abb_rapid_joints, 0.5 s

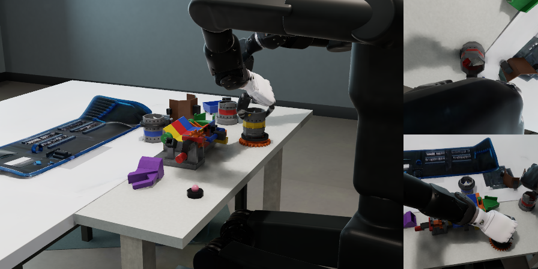R joints -57 -40 54 -8 -63 16 60, 525 -207 137, 21 -27 -94, 79 62 0, 66, tips -34 76 169, -36 157 179, -33 94 115, -52 95 113, -70 99 108. L joints -93 19 -124 6 57 5 31, 387 -84 78, 41 -34 -85, -65 -76 -1, 57, tips 3 82 166, 5 157 179, 14 99 111, 32 102 111, 50 107 111. Camera -226 1169 466, 50 -81 -30, -85 -53 0
T_ROB_R: MoveAbsJ [-56.8,-40.5,54.2,-8.2,-62.8,15.6,60.0], vmax, fine, tool0;
T_ROB_R: g_MoveTo 65.5;
T_ROB_R: Set_thumb [-33.6,75.6,169.4];
T_ROB_R: Set_index [-36.1,156.8,178.6];
T_ROB_R: Set_middle [-33.2,93.7,115.2];
T_ROB_R: Set_ring [-51.9,94.7,112.6];
T_ROB_R: Set_little [-70.2,98.7,108.5];
T_ROB_L: MoveAbsJ [-92.8,18.6,-124.1,6.4,56.7,4.9,31.2], vmax, fine, tool0;
T_ROB_L: g_MoveTo 57.5;
T_ROB_L: Set_thumb [2.9,81.6,165.9];
T_ROB_L: Set_index [4.9,157.0,178.9];
T_ROB_L: Set_middle [13.5,99.0,111.3];
T_ROB_L: Set_ring [32.1,102.1,110.7];
T_ROB_L: Set_little [49.7,107.2,110.6];

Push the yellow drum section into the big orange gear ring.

T_ROB_R: g_MoveTo 68.7;
T_ROB_R: Set_index [-36.1,156.5,178.6];
T_ROB_L: MoveAbsJ [-93.1,18.8,-124.0,5.7,56.4,4.6,31.3], vmax, fine, tool0;
T_ROB_L: g_MoveTo 12.0;
T_ROB_L: Set_index [4.9,156.4,178.9];
